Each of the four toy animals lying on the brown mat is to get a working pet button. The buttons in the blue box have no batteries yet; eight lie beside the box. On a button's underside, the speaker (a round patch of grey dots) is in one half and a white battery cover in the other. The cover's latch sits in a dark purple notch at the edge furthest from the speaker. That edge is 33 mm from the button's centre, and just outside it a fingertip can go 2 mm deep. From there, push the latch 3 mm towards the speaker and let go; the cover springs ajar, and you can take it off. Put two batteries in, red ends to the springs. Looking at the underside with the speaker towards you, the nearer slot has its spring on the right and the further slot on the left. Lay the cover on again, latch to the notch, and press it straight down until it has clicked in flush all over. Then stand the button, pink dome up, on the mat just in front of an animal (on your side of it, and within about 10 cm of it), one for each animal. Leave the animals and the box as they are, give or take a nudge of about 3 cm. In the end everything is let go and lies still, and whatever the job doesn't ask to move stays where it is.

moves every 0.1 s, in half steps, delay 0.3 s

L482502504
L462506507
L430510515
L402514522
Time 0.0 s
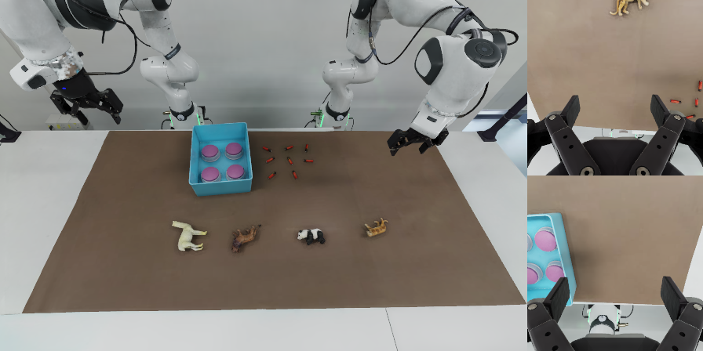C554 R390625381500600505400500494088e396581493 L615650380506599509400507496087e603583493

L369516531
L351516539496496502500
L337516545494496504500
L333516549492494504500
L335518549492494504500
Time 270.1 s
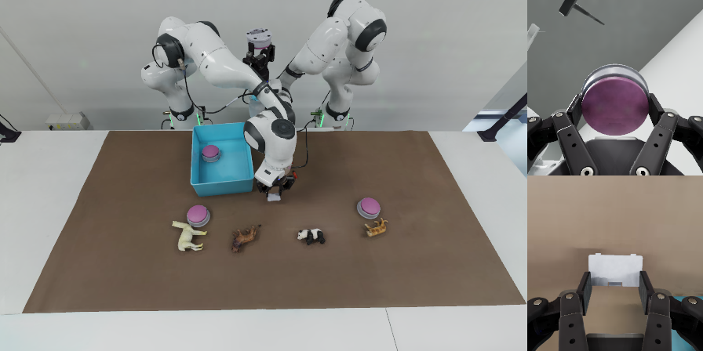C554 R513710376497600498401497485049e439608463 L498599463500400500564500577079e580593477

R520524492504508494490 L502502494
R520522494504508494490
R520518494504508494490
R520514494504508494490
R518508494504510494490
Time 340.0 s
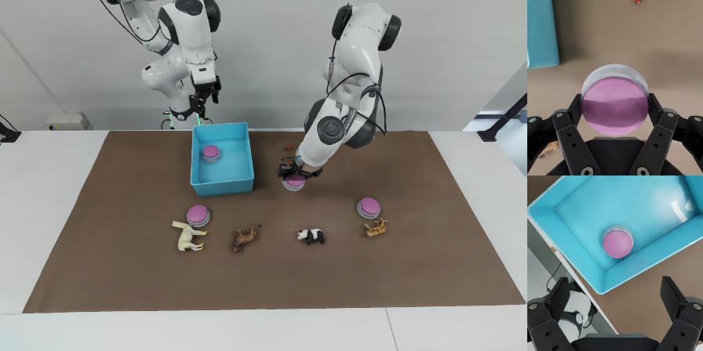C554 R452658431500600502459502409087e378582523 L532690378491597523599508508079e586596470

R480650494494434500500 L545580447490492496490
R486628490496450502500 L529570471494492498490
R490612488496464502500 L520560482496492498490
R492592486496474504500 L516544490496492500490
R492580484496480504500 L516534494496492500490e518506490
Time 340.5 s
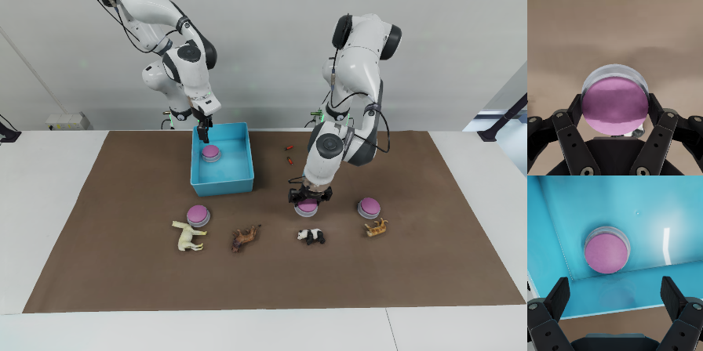C554 R447688431502600501498501400087e376582519 L543706362500600506600500507079e586600464

R496554486498484504500 L516516496496492500490e520498496
R498534488498484504500 L516502498496492500490
R500518488496486504500 L516492498496492500490
R502510488496486502500 L514488500496492500490
R502508488496486502500 L514488500496492498490
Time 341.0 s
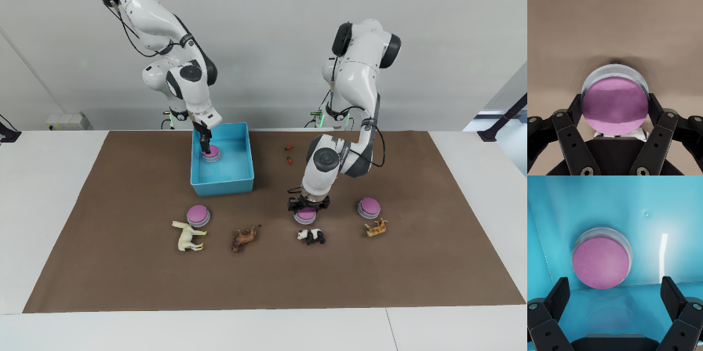C554 R445703431502600501506501400087e380581514 L544716360500600506600500506079e586604459

R502510490496486502500 L514488500496490498490
R500510492496488502500 L514488502498492500490
R500508494498492502500 L512488506
R500506498 L508490508
R500504498 L504492508
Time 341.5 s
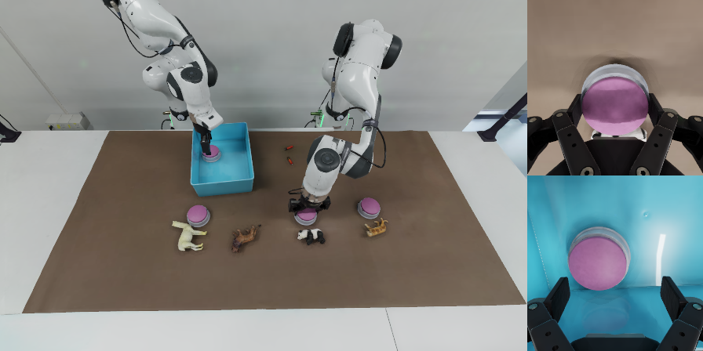C554 R445703430501600500509500400087e381581513 L544716359500600505600499508079e587604459

L500496506
L498500504
L498502500
L498504498
L498502496
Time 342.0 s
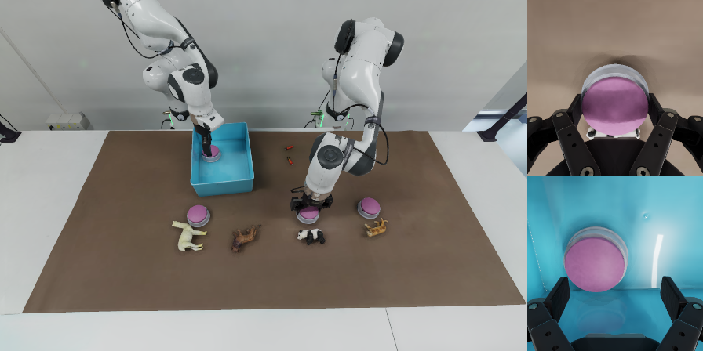C554 R445704429501600500512500401087e382581512 L546714360500600504600499510079e588603460

L498502496
L498502496
L498502496
L498502496
L498502496
L498502496
L498502496
L498502496
L498502496
L498502496
L498502496
R496510516 L496514496
R495520530 L496524496
R493536540 L498530498
R495546546 L498532498
R497550538 L498526498
R497550530 L500522500
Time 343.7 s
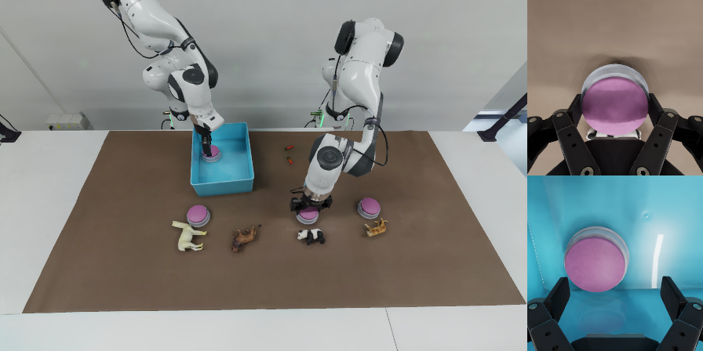C554 R445705430500600500512500401087e382580512 L545716360500600505600500510079e588603460

R500546520 L500514500e510506490
R500544512 L502510500e512506492
R498534508 L502506500
R498524506 L504504498
R498516506 L504504500
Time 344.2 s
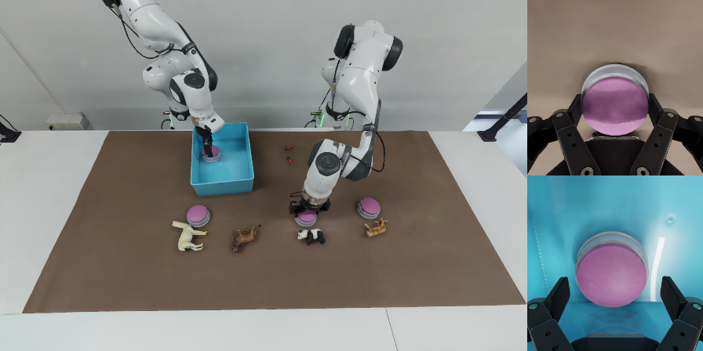C554 R445712435502600500514500401087e382580511 L545721360499600505600500510079e588605458

R500512506 L504506500
R500510506 L504506500
R500510506 L504506500
R500516506 L502504500
R500522506 L502504500
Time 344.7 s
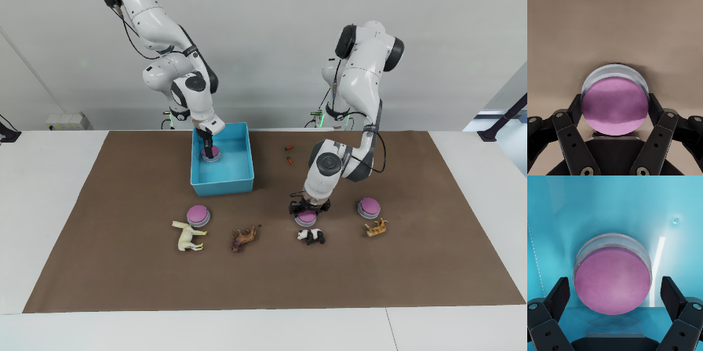C554 R445715435501600500514500401087e384580510 L545721360499600505599501510079e589605457

R500526504 L502504500
R500528502 L502504502
R500522502 L502504502
R500514500 L502504502
R500506500 L502504502
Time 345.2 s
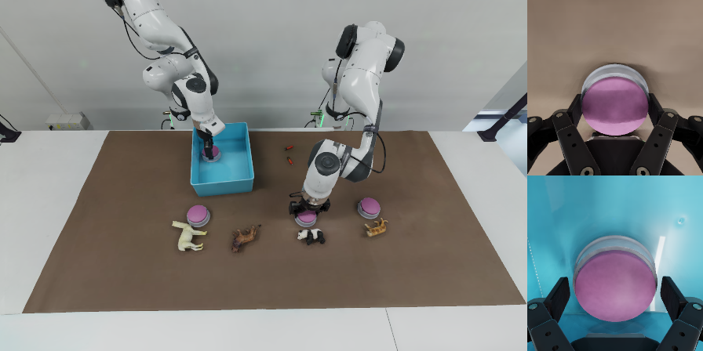C554 R444717436501600499512499401087e386580509 L545721360500600505600500510079e589606457

L502504502
L502504502
L502504502
L502504502
L502504502
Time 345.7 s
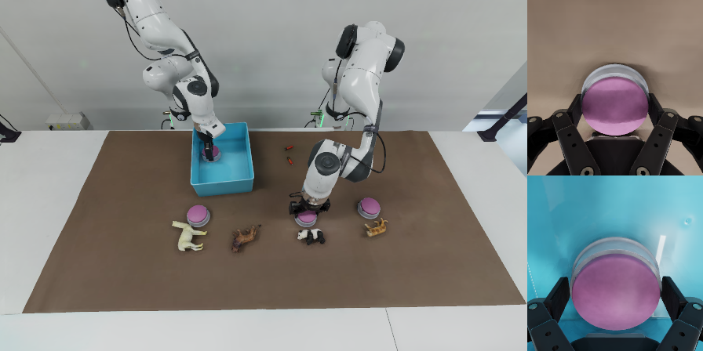C554 R444720436500600500512499401087e388580507 L545721360500600504600500510079e589606457

R502500500500500500460 L502504502500500498514
R502500500500500500460 L502504502500500498509
R502500500500500500460 L502504502500500498509
R500496502502500500460 L500502502500500500505
R500496502502500500460 L498496500
R500496502502500500460 L500488498
R500496502 L500484500
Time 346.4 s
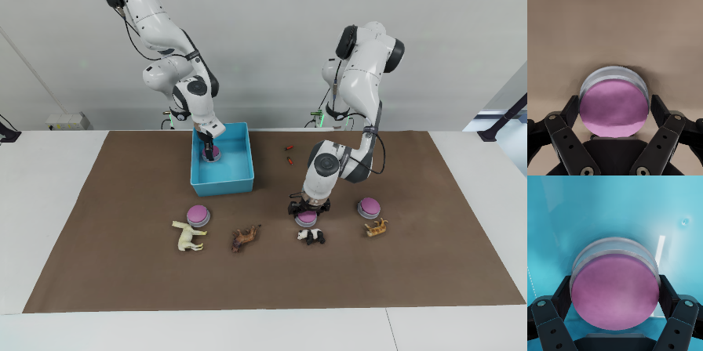C554 R444720435501600499512499401080e388580507 L545723360500600505600499510088e589606457

R500496502 L500484500
R500496502 L500486500
R500496502 L500488502
R500494502 L502492504
R502478500 L502498506
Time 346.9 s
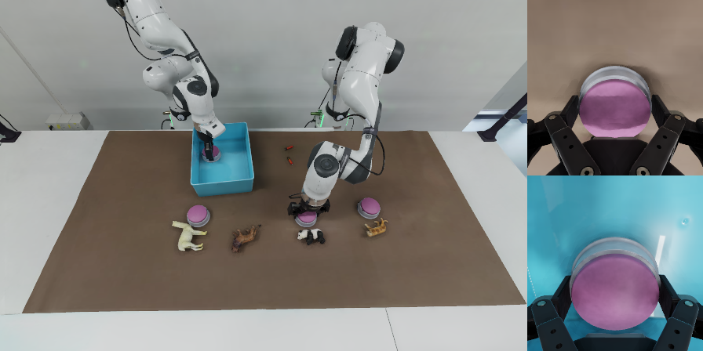C554 R444720435501600499512499401080e388580507 L545723360500600504600499510088e589606457

R502460500 L502500506
R506428500 L502502508
R508402502 L502502508
R518366510 L502502506
R526344517500502496490
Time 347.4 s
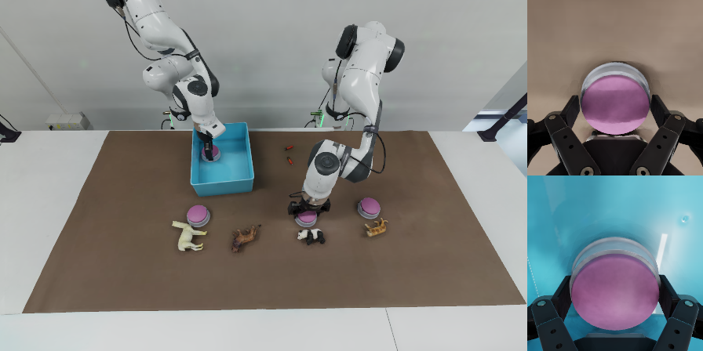C554 R444718435499600501512501401080e387580508 L545721359500600504600500510088e589606457

R539332541514510496490 L500478502
R551330561526516497490 L498458500e514488508
R558344583544526501490 L498422500e518478518
R564362593558530505490 L496394496
R566382597566534513490 L502372500500498500500
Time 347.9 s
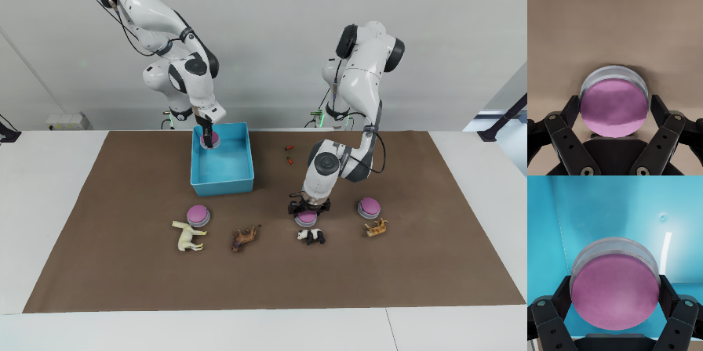C554 R448691439499600508509508401080e377582516 L545720360501600504600499510088e590604458

R566396591572534517490 L506362506498496500500
R570406581574534524490 L517368530498488500500
R573410573575532528490 L525378551500478502500
R577410564575530532490 L537392573500470502500
R579408560575528534490 L544402587500464502500
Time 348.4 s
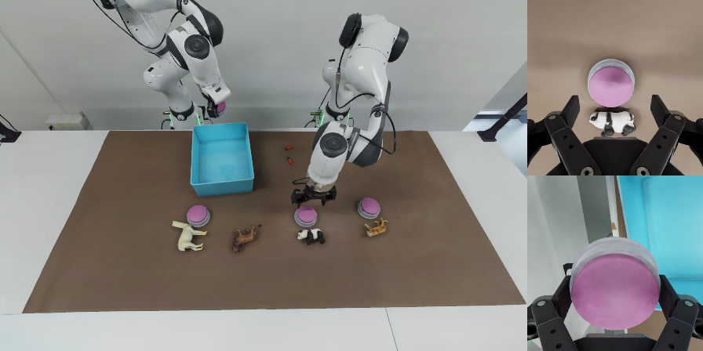C554 R456668459501590544490544411079e377582514 L547701361501600504599498510088e592599465

R583404552575524538490 L548406595498462500500
R583402546575522538490 L550406597498460500500
R583402536575518540490 L550404597498460500500
R583402530575514542490 L550404595496460500500
R584406518573510543490 L550404593496460500500
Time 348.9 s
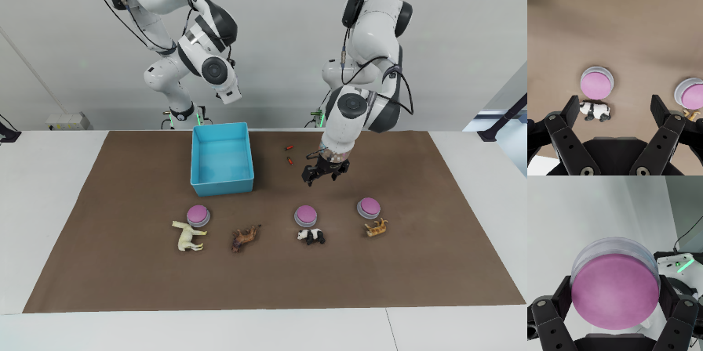C554 R468648475498558582465576446079e394580503 L554680374501600505596498529088e594588481

R584408510573508543490 L550404591496458500500
R584412500573504543490 L550404591496458500500
R582414492575500544490 L550404589496458502500
R580420480575496544490 L550404587496460502500
R581426472573492541490 L548404587496460502500
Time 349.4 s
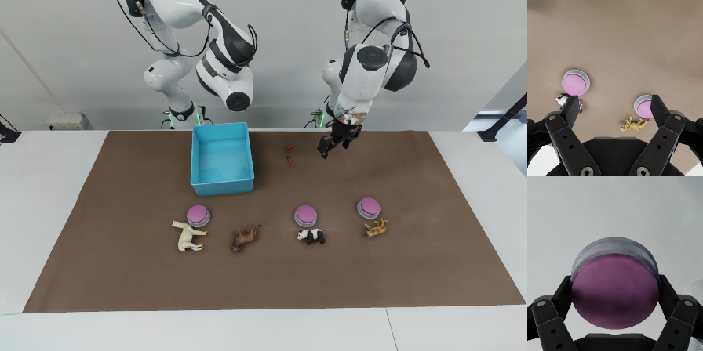C554 R481626484496511599441580489079e411582492 L564661391501600504586497552088e595581504

R579434464573488539490 L544402585496460502500
R579440460573486539490 L538400585496458502500
R575448452575482538490 L530396583496458502500
R571454445577480538490 L524394581496460502500
R563464435579476536490 L514388576494460502500
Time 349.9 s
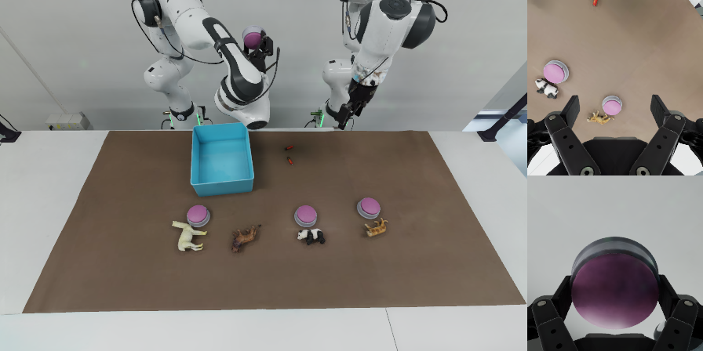C554 R495607482496463593422559520079e424588485 L574642408501600504570497572088e596581523

R560472425579474534490 L509380572494460502500
R554482415579472532490 L497376568496460502500
R550488409579470530490 L487374564496460502500e504506518
R548500405579468526490 L475376556496462502500e504500502
R548510403578468524490 L465378549496464504500
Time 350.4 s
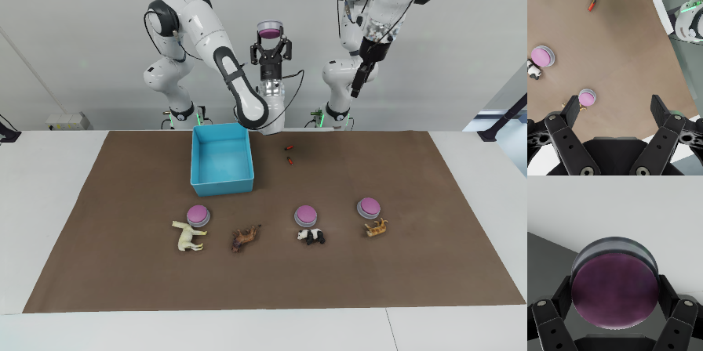C554 R508595472495423564408528527079e433593482 L579622426501600502549497587088e594583538

R548524409570470519490 L457392537498472504500
R546532415562474517490 L455404529498480504500
R539540429550478515490e491516456 L458422519500488502500
R535546439540484513490e489520448 L462434509500494502500
R523538450528490511490 L470454495
